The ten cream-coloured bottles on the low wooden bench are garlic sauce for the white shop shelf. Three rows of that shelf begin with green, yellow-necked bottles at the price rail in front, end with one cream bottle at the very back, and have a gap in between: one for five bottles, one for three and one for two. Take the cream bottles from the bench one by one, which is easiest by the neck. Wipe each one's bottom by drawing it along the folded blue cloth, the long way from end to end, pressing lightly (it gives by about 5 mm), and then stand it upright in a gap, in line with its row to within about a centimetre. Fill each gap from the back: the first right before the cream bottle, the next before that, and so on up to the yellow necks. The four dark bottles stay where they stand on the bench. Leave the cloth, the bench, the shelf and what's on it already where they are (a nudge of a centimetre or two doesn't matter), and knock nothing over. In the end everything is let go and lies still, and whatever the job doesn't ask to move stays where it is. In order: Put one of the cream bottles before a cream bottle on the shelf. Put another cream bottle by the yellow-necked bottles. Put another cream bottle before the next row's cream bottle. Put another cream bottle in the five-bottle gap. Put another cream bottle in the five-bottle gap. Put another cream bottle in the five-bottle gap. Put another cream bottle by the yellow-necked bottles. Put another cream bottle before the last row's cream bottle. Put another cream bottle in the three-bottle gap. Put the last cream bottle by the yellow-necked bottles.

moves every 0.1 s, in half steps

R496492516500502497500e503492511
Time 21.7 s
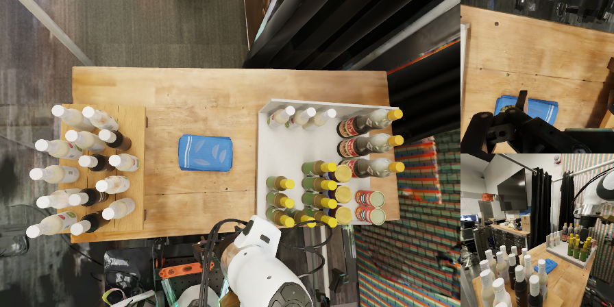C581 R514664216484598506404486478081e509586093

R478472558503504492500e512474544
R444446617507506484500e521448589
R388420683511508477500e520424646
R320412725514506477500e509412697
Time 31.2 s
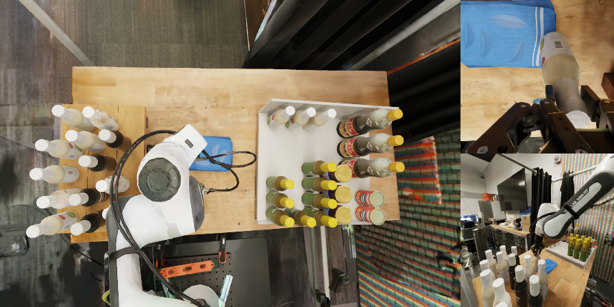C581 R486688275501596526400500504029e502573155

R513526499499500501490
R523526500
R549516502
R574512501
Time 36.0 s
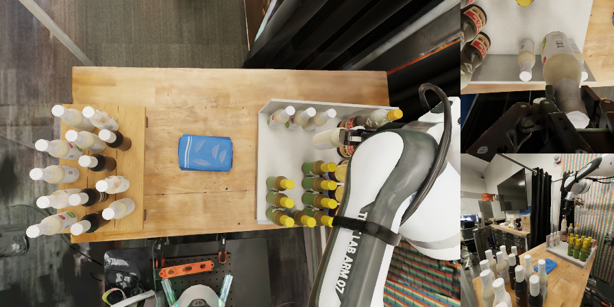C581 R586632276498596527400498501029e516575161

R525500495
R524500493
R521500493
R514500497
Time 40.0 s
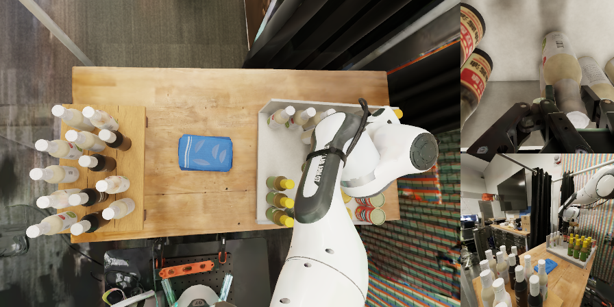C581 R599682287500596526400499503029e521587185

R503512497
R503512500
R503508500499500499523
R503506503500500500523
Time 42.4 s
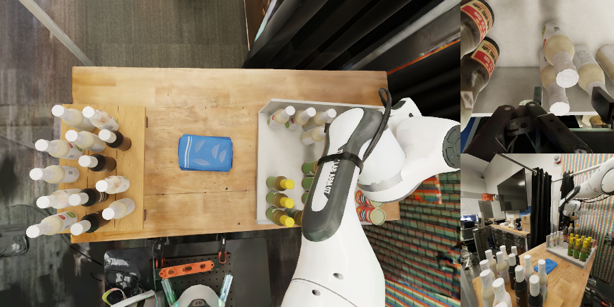C581 R599667287500597526400499503052e520585181

hold
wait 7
R493498499e499498496
R479498504500502503500e494496494
R457498511e492492491
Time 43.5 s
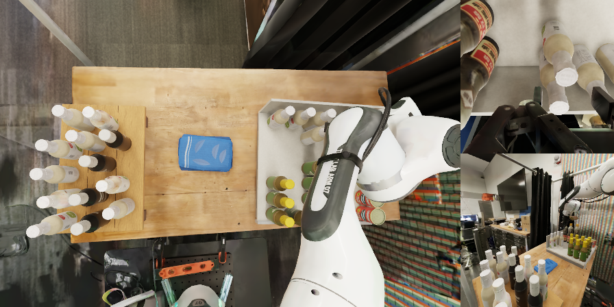C581 R599667287500597526400499503052e520585181

R431496515497504506500e485488487
R402496521497506508500e479484481
R375494522494508511500e472480474
R351494520494510511500e468476467
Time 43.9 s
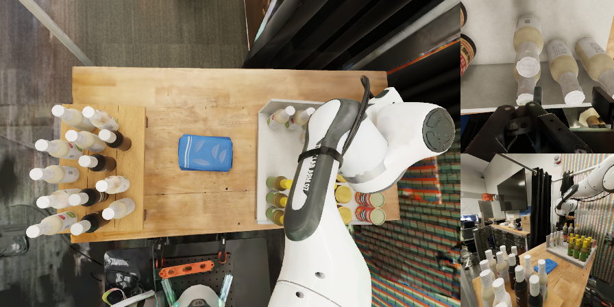C581 R585666292497597523400496506052e517583180

R333492516491512511500e466472460
R316492510491514511500e465470453
R302490501491514511500e464468446
R292488491490514510500e464468440
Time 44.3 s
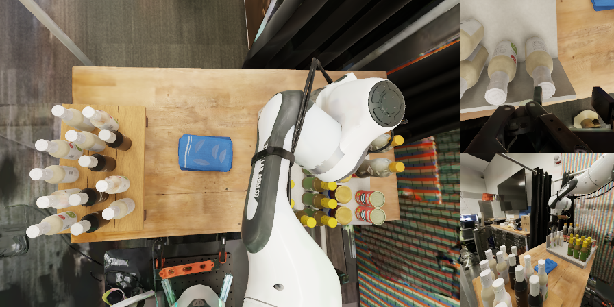C581 R562665296495598519401492512052e512581177

R285486479490514507500e464468435
R281484466490516504500e467468429
R280482453490516501500e471470425
R278482440492516500500e475470421
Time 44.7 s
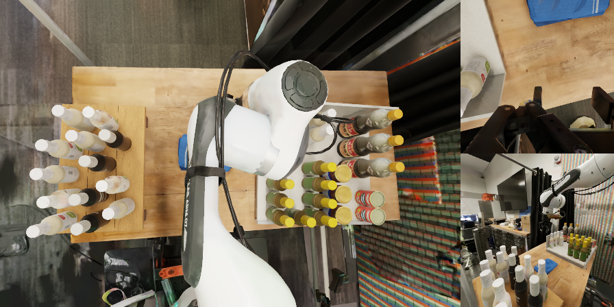C581 R525662295494599513403491521052e506577169

R286482428493516499500e479474419
R294484417494516497500e485476416
R304484407497516494500e491478416
R315484398499516493500e495482415
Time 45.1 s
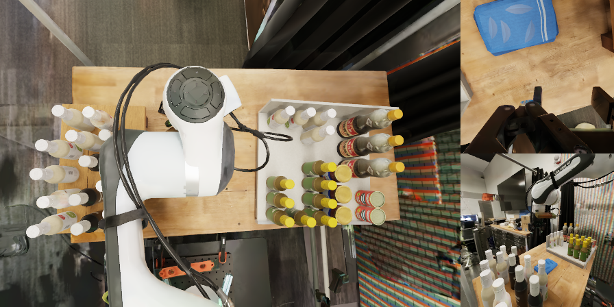C581 R493658285497599511404494529052e502574159

R330484393501516490500e501484415
R344486387504516490500e506486418
R361486387507516490500e510490419
R375488387509514492500e515492424
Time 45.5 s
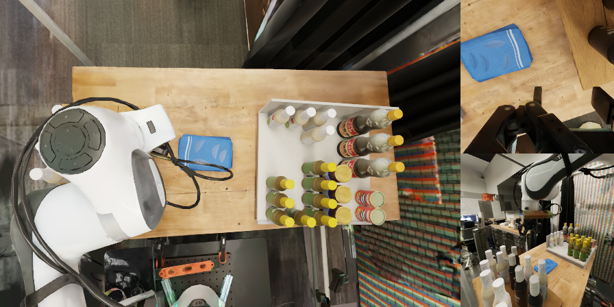C581 R468655271504599512407499536052e502572149

R390490392510514490500e517494429
R406492396511512492500e520496435
R420494405513512493500e520498441
R434496413511510494500e520500446
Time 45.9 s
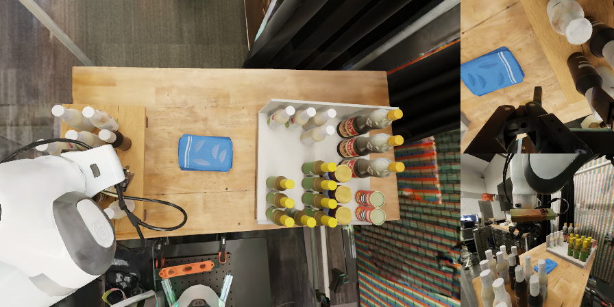C581 R452653258509598518409501542052e504571142

R447496423510508496500e519500453
R458498435510506496500e517502461
R471500447509506497500e516502468
R482504462506504497500e511502475
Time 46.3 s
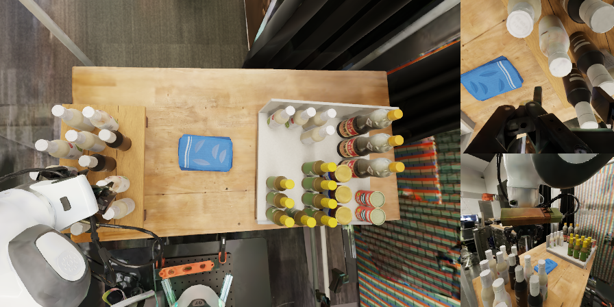C581 R446652250512597522411500546052e506571137

R492506472e509502483
R496508482
R497508486
R499508487
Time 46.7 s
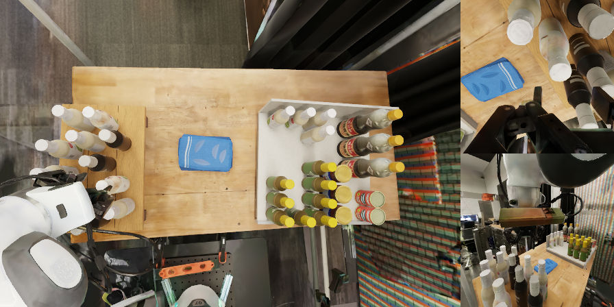C581 R445651249512597523412500547052e506571136

R499508487
R499508487
R497506489
R497504491
R497500494
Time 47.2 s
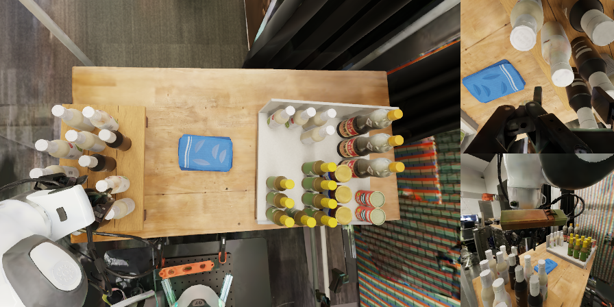C581 R445652247513597522412501547052e507571135

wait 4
R499502504
R499502504
R499502504
R499502504
R499502504
R499518504
R499536504
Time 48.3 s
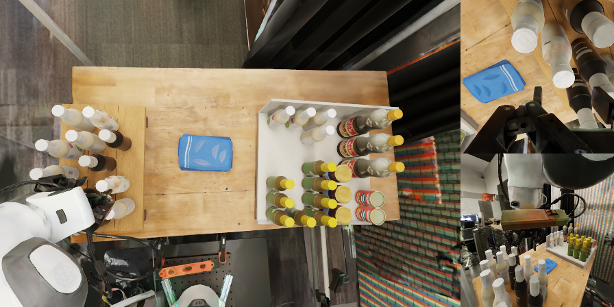C581 R445653247513597522412501547052e507571135

R499558504
R499572507
R497572508
R499566510
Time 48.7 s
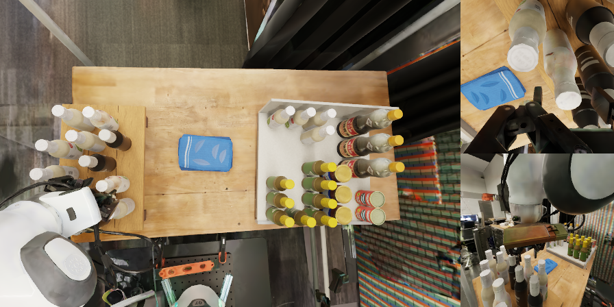C581 R445662246513597522411501546052e506571137

R500550511
R501536510
R501522510503500503495
R501512510503500503495
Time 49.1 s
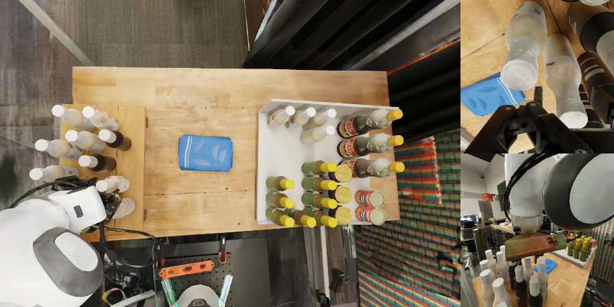C581 R445668246513597522411502546051e504571138

R501506510503500503491
R501504510503500503494
R501502510501500501490
R503502509500500503494
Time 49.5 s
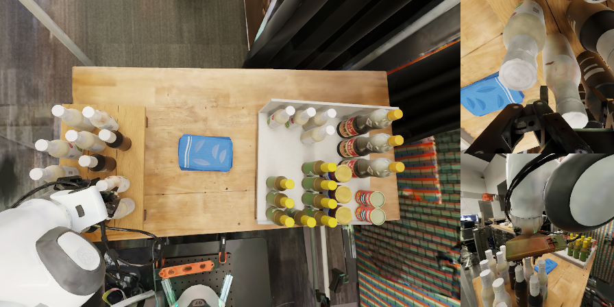C581 R445668247513597523411501547038e504571138

R500502506500500503460
R499504504499500501464
R499504501500498500467
R497504500500498500472
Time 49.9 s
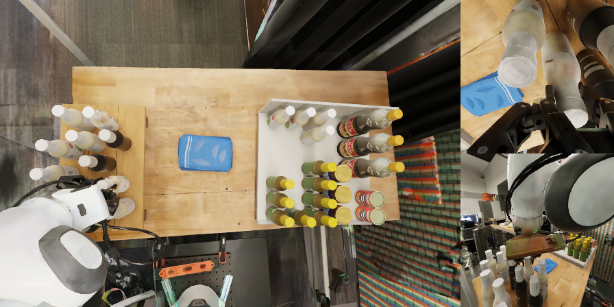C581 R445668248512597523412500547029e505571138

R503490503500498500471
R507476504500498500471
R528464517500494500490
R548454529500490500490
R566450541500484500490
R575450547500480500490
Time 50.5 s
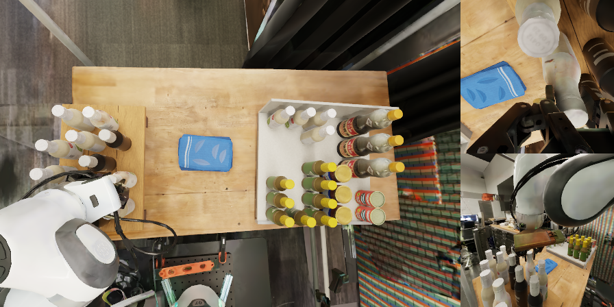C581 R452666252512597523410501543029e506571138

R577462547500476500490
R575472547501474501490
R570488546500472503490
R568500543500470503490
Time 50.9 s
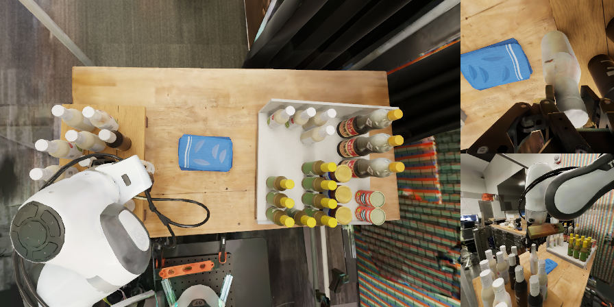C581 R463665258510597524406501534029e508571138

R563516541500470503490
R558528541500472503490
R552536541500472503490
R549540541500472503490
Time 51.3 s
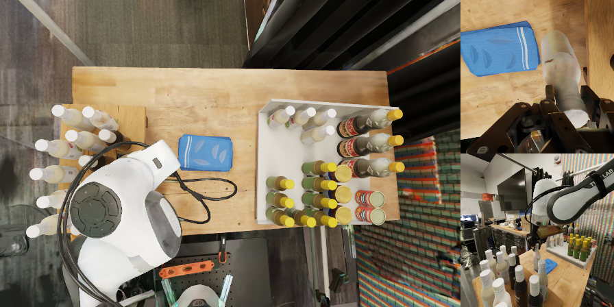C581 R476670265507597525402502519029e509571141

R546546541500472503490
R542546540501474504490
R525532531501480504490
R520528528501488504490
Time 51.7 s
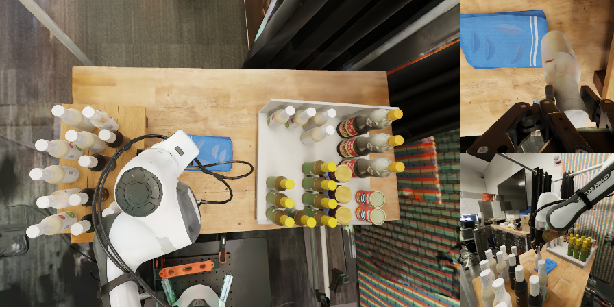C581 R483678270504597525400502509029e508572146

R513524524500492503490
R511522523501494504490
R510518521
R507514518
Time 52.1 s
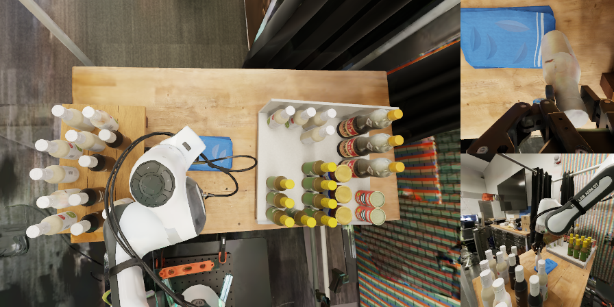C581 R486684273503597525400501506029e506572151

R501510516
R498508513
R497506511
R497506508
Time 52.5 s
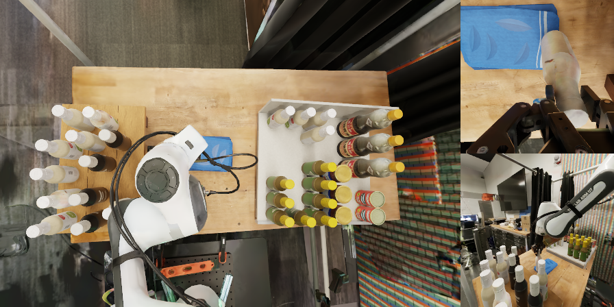C581 R487687274503597525400501506029e505572153

R499506510
R497502508
R496496507
R494490506
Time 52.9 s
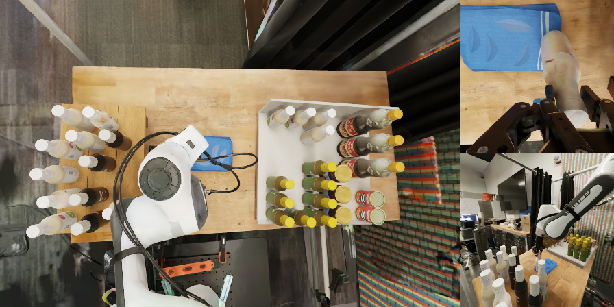C581 R488690274503597525400502506029e504573155

R494486506
R494486506
R494486506
R493488504
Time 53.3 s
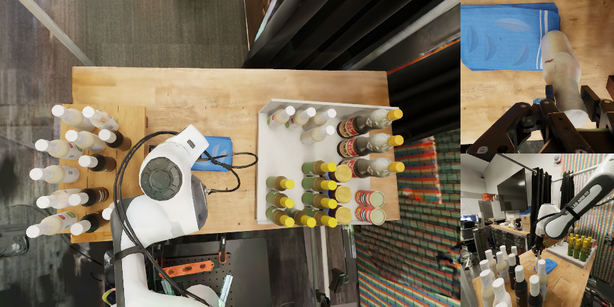C581 R487689275502597525400501505029e504573155

R496488504
R497488503
R497490503
R497492500
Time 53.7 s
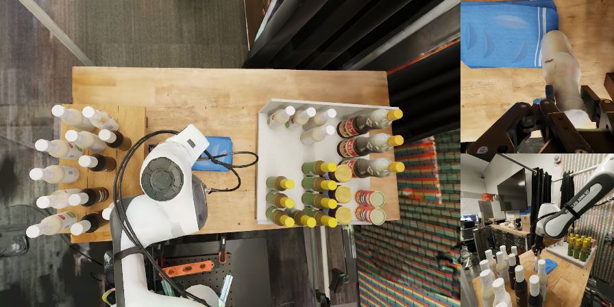C581 R487688275501596526400500505029e504573155

R499496499
hold
hold
hold
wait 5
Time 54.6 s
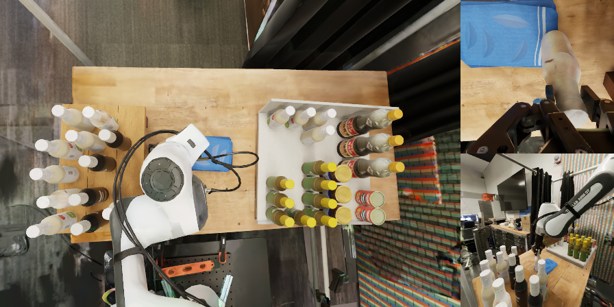C581 R487688275501596526400500505029e504573155

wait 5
R499510501
R500522503
R513526502
R524530502
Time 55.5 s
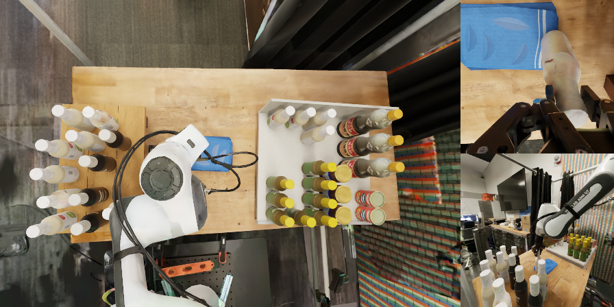C581 R487689275501597525400500505029e504573155

R548524503
R571518503
R589516502
R599516498
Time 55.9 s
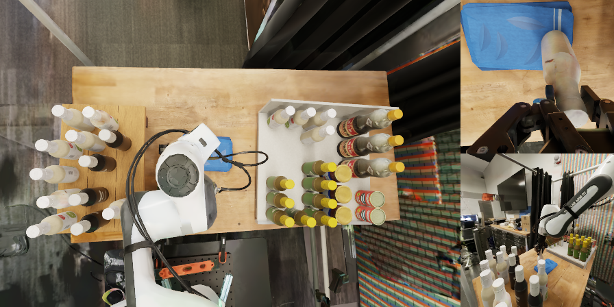C581 R495690275501597524400500505029e505573155

R598516494
R595516491
R592516488
R591516486
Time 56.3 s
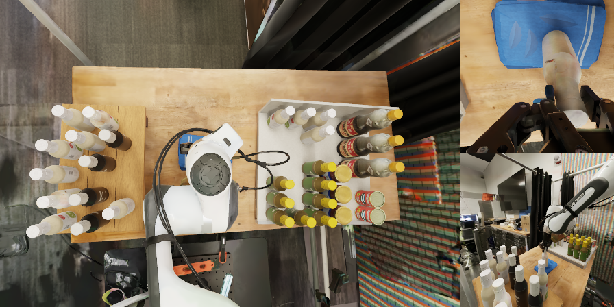C581 R508690275501597524400500505029e507573155

R592516485
R592516485
R591516486
R591516486
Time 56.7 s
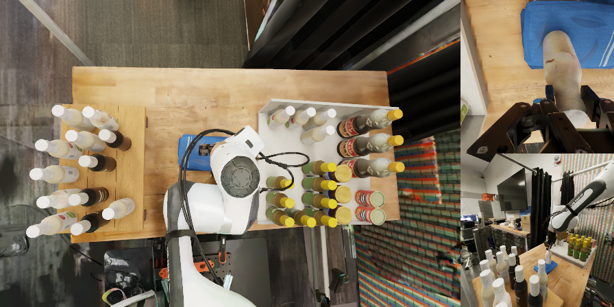C581 R520690274500597525400499505029e509573155

R578512488
R567508491
R561488493
R558468496
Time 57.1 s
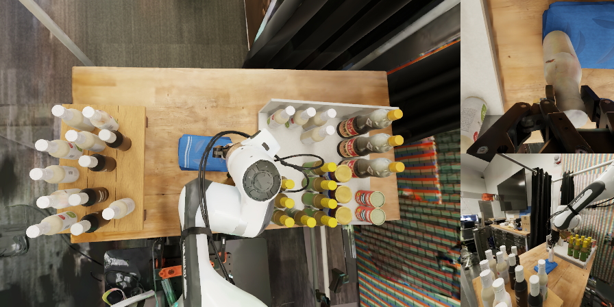C581 R529689273501597525400499505029e510573154

R568454498
R576442498
R586442496
R593446495
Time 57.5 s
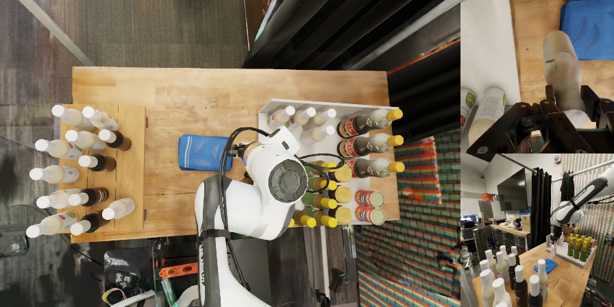C581 R538682274500597526400499505029e512573151

R599456495
R599464498
R599472498
R599476501
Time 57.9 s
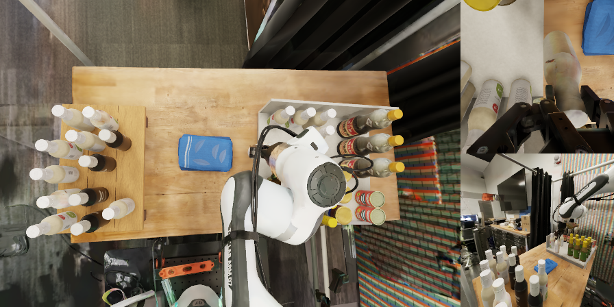C581 R551676273500597526400499504029e514573150

R602482504500498497490
R605486506
R607490509
R609494511
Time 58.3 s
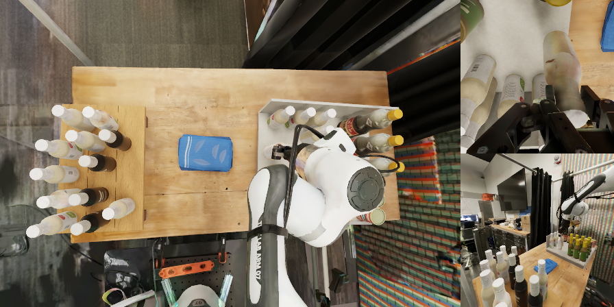C581 R563672272499596527400498503029e515573152

R612498511
R613502509497502494490
R616510509497502494490
R617518508497502494490
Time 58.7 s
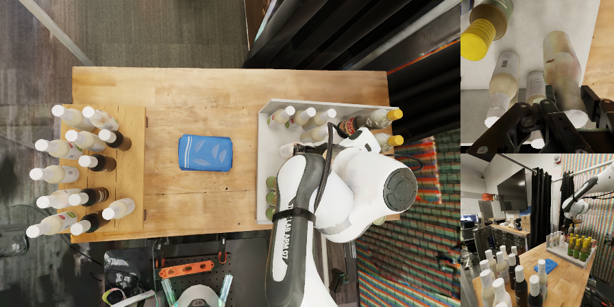C581 R577671273498596528400497503029e514575160

R616528506496502496490
R616536506494502494490
R605544506494502494490
R595548508496502493490
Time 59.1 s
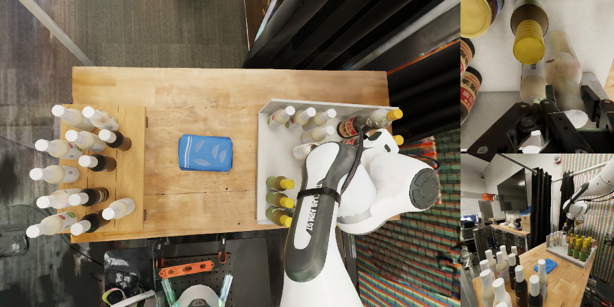C581 R589674273498596528400497502029e513577169

R572546508497502494490
R554542506496502496490
R540530503
R531520503
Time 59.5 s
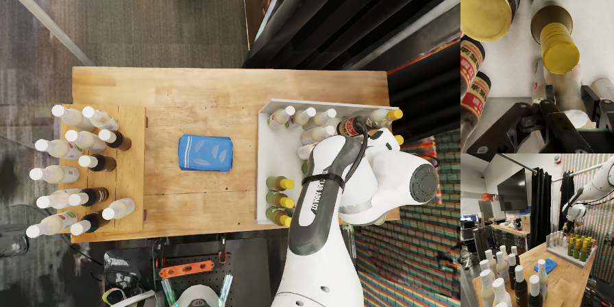C581 R595679273499597526400499502029e514581176

R527512502
R525508500
R525506497
R525506497
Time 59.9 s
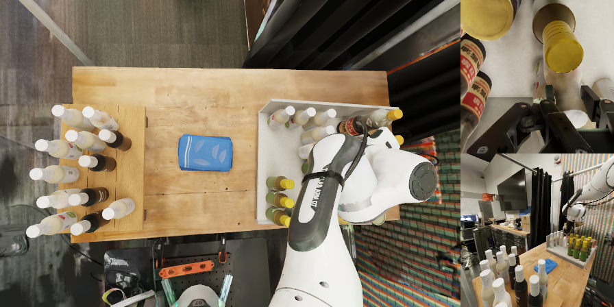C581 R596680274500597526400499502029e514581177

R524508496
R516508499
R507506501
R501502504
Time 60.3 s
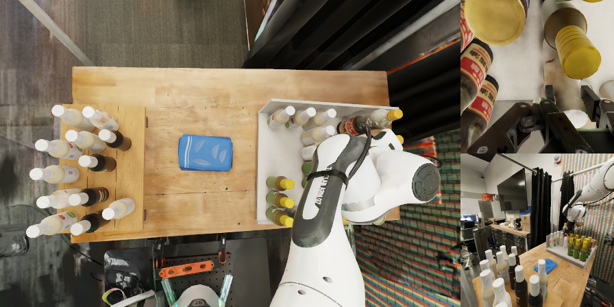C581 R598681273500597525400500503029e515582178

R499506504
R499510501
R500510500
R503506497
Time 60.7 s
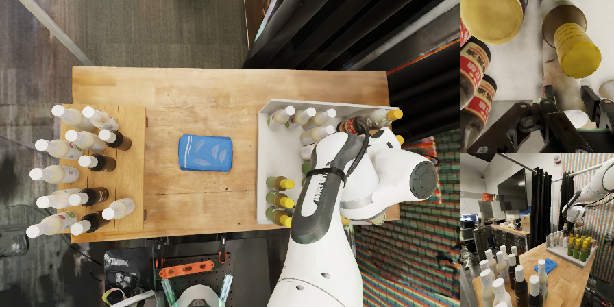C581 R598682274500597525400499503029e515582179

R503504497501502499523
R501504496501502499523
R501504496501500499523
R501504496501500499517
